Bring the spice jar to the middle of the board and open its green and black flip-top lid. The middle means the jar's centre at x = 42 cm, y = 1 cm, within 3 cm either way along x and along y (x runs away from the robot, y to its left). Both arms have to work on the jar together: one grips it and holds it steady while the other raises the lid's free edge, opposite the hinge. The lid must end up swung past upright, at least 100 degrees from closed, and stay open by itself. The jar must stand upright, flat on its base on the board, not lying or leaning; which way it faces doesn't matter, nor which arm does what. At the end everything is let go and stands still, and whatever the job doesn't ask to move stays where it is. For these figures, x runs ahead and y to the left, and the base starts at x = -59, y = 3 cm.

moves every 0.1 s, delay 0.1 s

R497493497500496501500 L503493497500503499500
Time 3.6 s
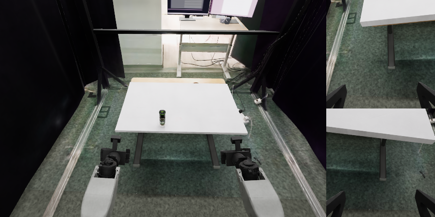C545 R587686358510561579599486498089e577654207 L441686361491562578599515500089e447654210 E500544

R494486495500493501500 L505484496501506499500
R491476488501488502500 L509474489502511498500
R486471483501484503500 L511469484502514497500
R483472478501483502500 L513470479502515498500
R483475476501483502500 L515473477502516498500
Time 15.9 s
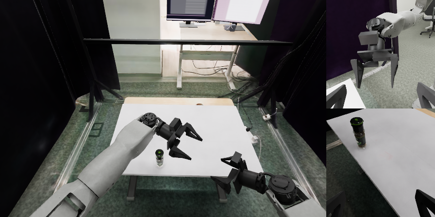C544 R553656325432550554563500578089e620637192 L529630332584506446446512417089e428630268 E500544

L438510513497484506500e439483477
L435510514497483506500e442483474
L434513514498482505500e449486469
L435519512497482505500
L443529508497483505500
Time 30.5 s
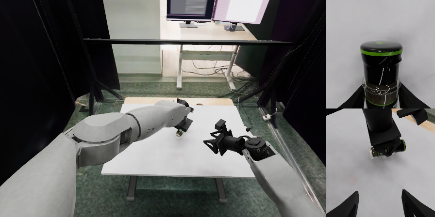C544 R551656362441554560572500570055e610643226 L526684396512598517584499445042e455590308 E500544

L499503498
hold
L501497501
L501497502
L501497502
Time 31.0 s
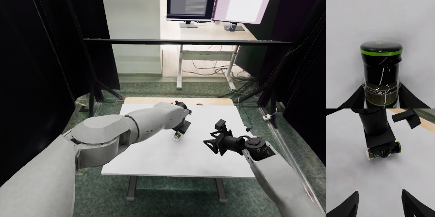C544 R551656362441554560572500570055e610643226 L524687394511598516584499445042e454591308 E500544

L500498502
hold
hold
hold
L501497501504499498490
L501494502507498496490
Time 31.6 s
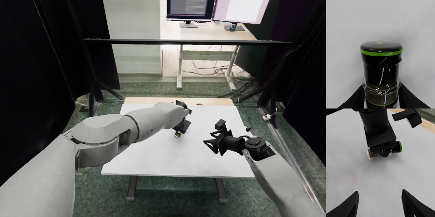C544 R551656362441554560572500570055e610643226 L524686394511598516584499445042e454591308 E500544

L500491501511497492490
L495492501514496491490
L493493500515496490490e461520482
L494495499515496491490e466524480
L496499497515495491490
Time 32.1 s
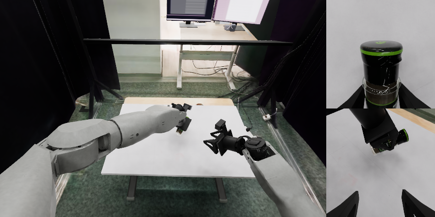C544 R551656362441554560572500570055e610643226 L527678398522590538586500449042e441593305 E500544

L497503494514496491490
L499500498515496491490
L499498500516496491490
L498497502517496492490e489522481
L499499500517496492490e492524481
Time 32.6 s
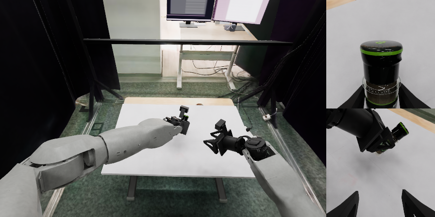C544 R551656362441554560572500570055e610643226 L527675399532568566590500456042e431603297 E500544

L499503498516495492490
L500508494515496493490
L501506497516496493490
L501505499517496493490
L501506501517496493490
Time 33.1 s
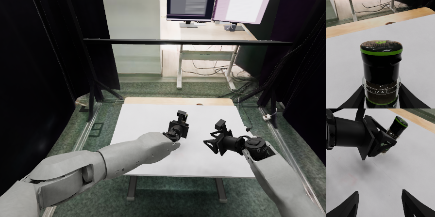C544 R551656362441554560572500570055e610643226 L527673400534540585593500463042e430612290 E500544

L504507499517497493490
L506509498517497493490e523524486
L506510498517496494490e528524486
L506512495513497495490
L507511494509498496490
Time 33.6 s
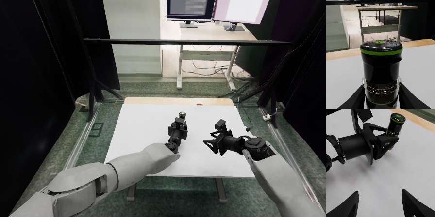C544 R551656362441554560572500570055e610643226 L526674403530508595595500470042e439620285 E500544

L505509496505499498490
L503508500
L502508500
L503508498
L502506497
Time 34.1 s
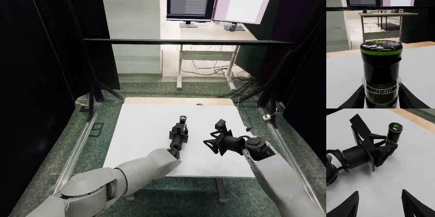C544 R551656362441554560572500570055e610643226 L527678403528501596596500472042e445623283 E500544

L502503497
L502502497
L503502497
L502502497
L502502498
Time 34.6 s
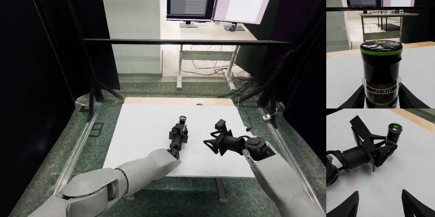C544 R551656362441554560572500570055e610643226 L527679403528501596596500472042e446624283 E500544

L501502499
L501502499
hold
hold
hold
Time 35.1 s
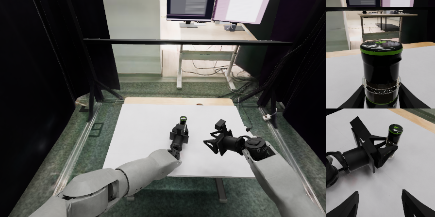C544 R551656362441554560572500570055e610643226 L528679402529501596596499472042e446624283 E500544

hold
L499501499500500500514
L499501500500500500505
L499501499500500500532
L499499499500500500527
L498499499500500500518
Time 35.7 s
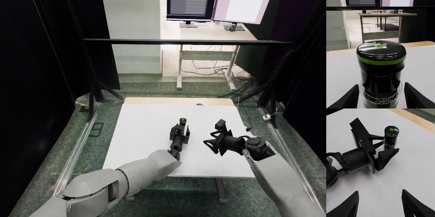C544 R551656362441554560572500570055e610643226 L528680402529501596596499471065e446624283 E500544

L499499500
L497500501
L496500501
L497500501
L497500501
L498499501
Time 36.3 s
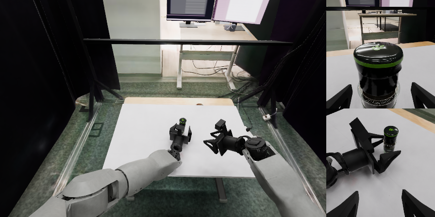C544 R551656362441554560572500570055e610643226 L528679402529501596596499471074e446624283 E500544

hold
hold
hold
hold
R497499504 L501500500500504500500
R494498508500501500500 L501500499500509500500
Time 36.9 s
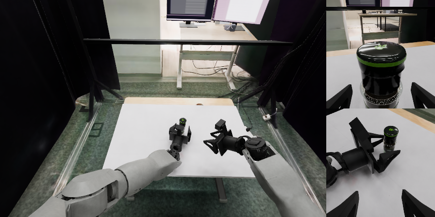C544 R551656362441554560572500570055e609643226 L528679402530501595595499470074e445624283 E500544

R487497517500504500500 L498501499499514501500
R479496525500506500500 L494500501499517501500
R472497528500506501500 L493498503499518501500
R472496529500506501500 L493498503499518502500
R476498530499507500500 L495498502500518502500
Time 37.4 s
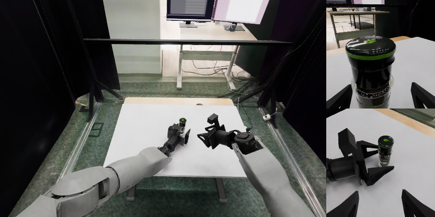C544 R545655370446554564576500565055e602645232 L530681399554503584584499446074e440622283 E500544

R476499530499507500500 L496498502500518501500e500497503
R475502530500507501500 L497499502499516501500e504498503
R475504529500507501500 L497500502499513500500
R479507525499505500500 L502504498499511501492
R481507521499504500500e478497517 L504500500499507500492
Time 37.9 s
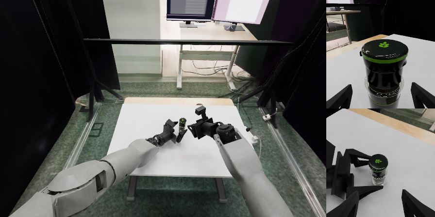C544 R535658385455555570585501553055e585646243 L527680400578505562563500422073e439619286 E500544

R488504516500503500500 L505498500500504500485
R493504510500502500500 L504496501500501500487
R496502505 L503497501500500500485
R498500502 L501498501500500499485
R498498501 L501499501500500499485
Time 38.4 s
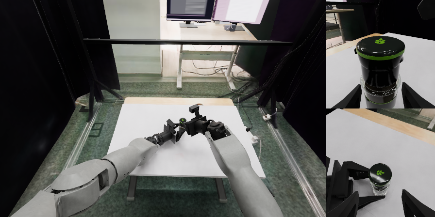C544 R531661390458556571587501550055e579646247 L528680399581505558559500419048e440619286 E500544

R498498502 L501500500500500500485
R498499502 L502500499500500500485
R499498501 L502499500500500500492
R499498501 L500499501500500500492
L501503500500500500492
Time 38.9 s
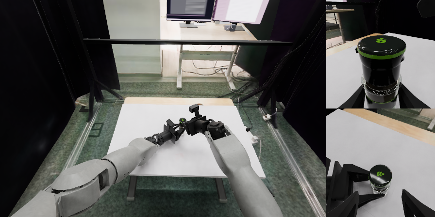C544 R530660391458556571587501550055e579646248 L528681399581505559559500419042e441619286 E500544

L501506500
L502509499
L501510499
L500509498
L499509497
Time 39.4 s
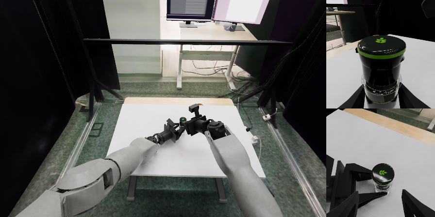C544 R530660391458556571587501550055e579646248 L528680401581503559559500419042e444620287 E500544

L498509496
L498508496
L499508496
L498509495
L499508496
L499508496
L499507496
L499507497
L500506496
L500506496
L500507496
L500506497
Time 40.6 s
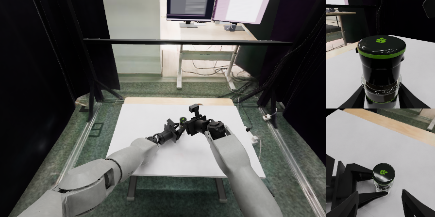C544 R530660391458556572587501550055e579645248 L529680401580503559559500420042e445620287 E500544

L500506496
L500506497
L500506497
L500506496
L499506497
R496506511502502501500 L500506497
R492512522504503502500 L500506497
R488515524504503502500 L499506497
R488512523503503502500 L499506496
R492508516502502501500 L500506497
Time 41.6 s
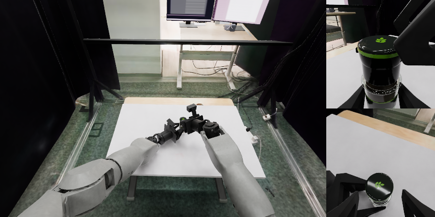C544 R528665398460552576589500546055e574645251 L529680401580503559559500420042e445620287 E500544

R493505510502501501500 L500506497
R497502505 L500506496
R500501502 L499506497
L500506496
L499506497
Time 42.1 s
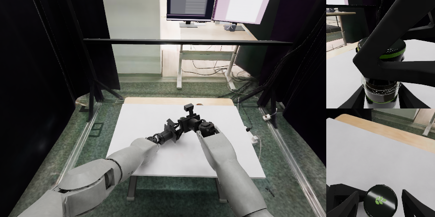C544 R526667402460549577589501545055e571644254 L529680401580503559559500420042e445620287 E500544

L499506497
L500506496
L500506497
L500506497
L499506496
L499506496
L500506496
L499506497
L499506497
R500500500500500500495 L500506497
R500500500500500500495 L500505497
R500500500500500500495 L500506497
R500500500500500500495 L500506497
R500500500500500500495 L500506497
R500500500500500500495 L499506497
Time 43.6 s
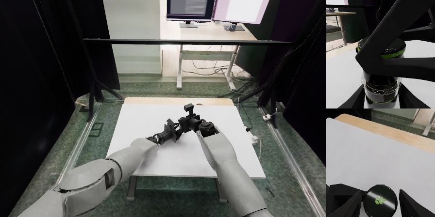C544 R526667402460549577589500545047e571644254 L529680401580502559559500420042e445620287 E500544

R500500500500500500495 L499506497
R501500500500500500495 L500506497
R500500500500500500495 L500506497
R500500500500500500495 L499506497
R500500500500500500495 L500505497
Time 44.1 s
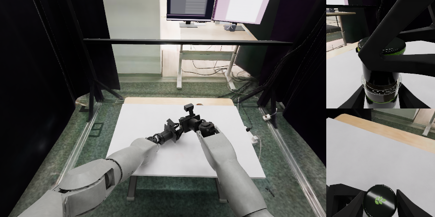C544 R526667402461549577589500545040e571644254 L529680401580502559559500420042e445620287 E500544

R500500500500500500495 L500506497
R500496500499500500509 L499506497
R500492500 L500506497
R500491500 L500506497
R499489500 L499505497
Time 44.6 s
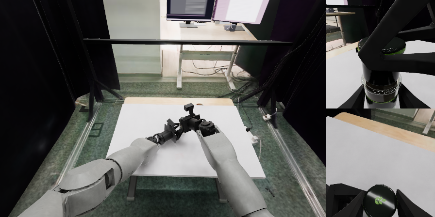C544 R526667402461551577589501545040e571643254 L529680401581502559559500419042e445620287 E500544

R498487502498500499500 L498506498
R498486503496500498500 L498506498
R497488506494500497500 L498506499
R496488508495499497500 L498505499
R495488511495499497500 L498505499
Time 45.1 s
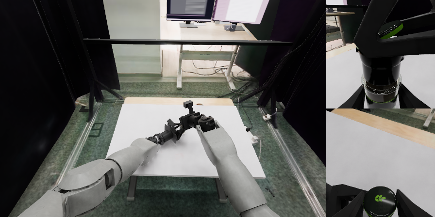C544 R526664402463559572590501545040e570642258 L529680400581502559559500419042e445620287 E500544

R495489513496500497500 L498506498
R494492514495500497500 L498506498
R493495514494500497500 L497505498
R494498513494500497500 L498505498
R495500512496500497500 L497505498
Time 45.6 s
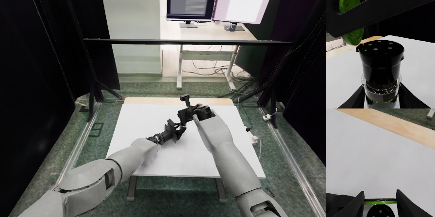C544 R523662407466568565589502545040e568637267 L529681401581503559559499419042e445620287 E500544

R496501509497500497500 L498505498
R497502508497501498500 L497505498
R497502507497501498500 L498505498
R497503507498500498500e501492511 L498506498
R498503507498500498500e503491512 L498505498
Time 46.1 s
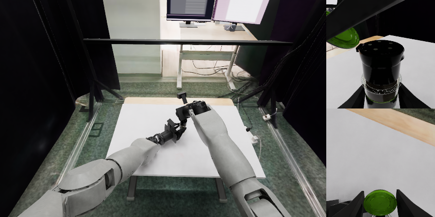C544 R522664411469573561590501544040e566633273 L529681401581503559559499419042e445620287 E500544

R498500505 L498505498
R500500503 L499505497
R500499502 L498505497
R500499502 L499505497
R500499502 L499505497
L498505497
R500499502 L499505497
L499505497
L499505497
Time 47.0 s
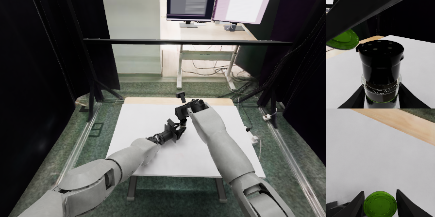C544 R521664412469574559589501545040e566631275 L529681401580503560560499420042e445620287 E500544

L499505497
L499505497
L499505497
L499505497
L499505497
R500499500499500500517 L499502497
R500499500499500500517 L499498497
R499499498499499500512 L498496497
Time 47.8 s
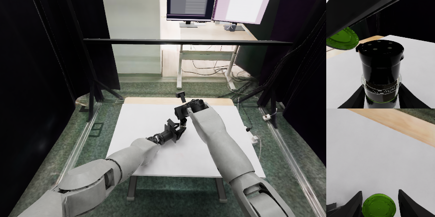C544 R521664413470574560590500544050e566631275 L529681400580503559559499420042e444620287 E500544

R499501497 L498493499
R502497493500500501500 L498493502500500500539
R506493489502500501500 L498494504501500500539
R510489478505500502500 L499488505502499498539
R517489471506500503500 L500479509503499497519
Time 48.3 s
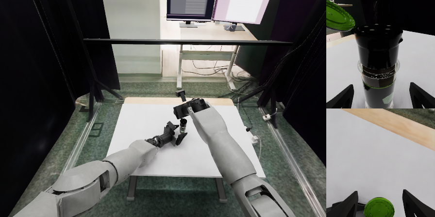C544 R521660410468572562589500545056e568633273 L528685397581509558558498419076e440620286 E500544

R520492466506500504500e527523462 L493476506504499497508
R520495465506500504500 L486476502504498497500
R520495465507500503500 L473474495504498497500
R512498477504500502500 L475476499503498497500
R510499476503500502500 L469476494503499497500
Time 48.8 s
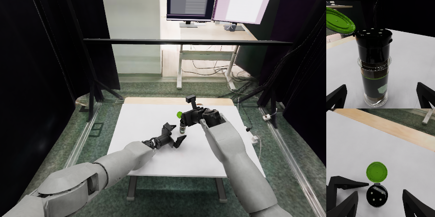C544 R529654396465562570589500545056e578642256 L523682393581508558558499418088e431619283 E500544

R513494473505500503533 L468470490503498497500
R515491465508500505533 L466462483503499497500
R517501468505500503520 L465464490503498498500e456489482
R513505472503500502500e520506469 L469465496504498498500e466491484
R507501481503499502500e517503480 L480470500503498496500
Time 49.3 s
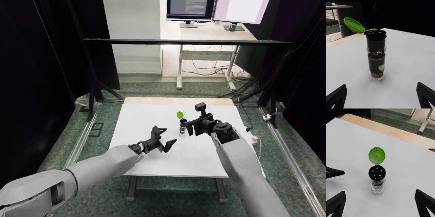C544 R536651384462553576590501544088e584647241 L509676383581509558558499419088e412615276 E500544

R505497487503499501500 L492476499503500497500
R503500493 L498477505503500497500
R500500497 L500478509504499496500
L500479511504499496500
L501479510503499497500
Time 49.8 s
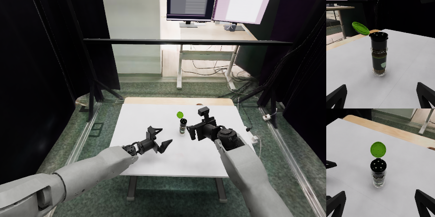C544 R537651379461550577589500545088e588648236 L505674380581509558558499419088e406614273 E500544

L502479510503499497500
L501478511504499496500
L500485509503499498500
L501488507
L501493504
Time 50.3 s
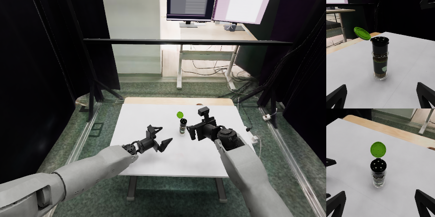C544 R537651379461550577589500545088e588648236 L505672381581507558558499419088e406614273 E500544

L501497501
hold
hold
hold
hold
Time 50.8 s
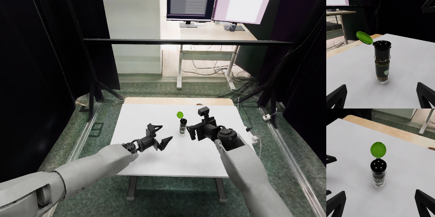C544 R537651379461550577589500545088e588648236 L505670382581506558558500419088e406613273 E500544

hold
hold
hold
hold
hold
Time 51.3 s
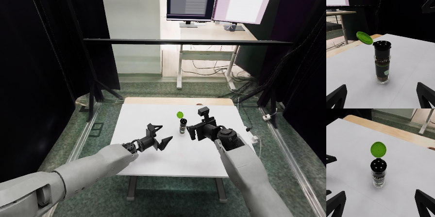C544 R537651379461550577589500545088e588648236 L505670382581506558559500419088e406613273 E500544

hold
hold
hold
hold
hold
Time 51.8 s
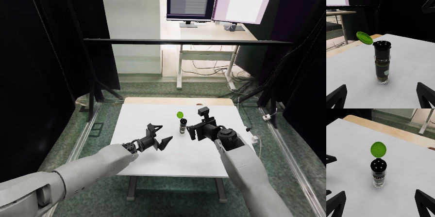C544 R537651379461550577589500545088e588648236 L505670382581506558559500419088e406613273 E500544

done
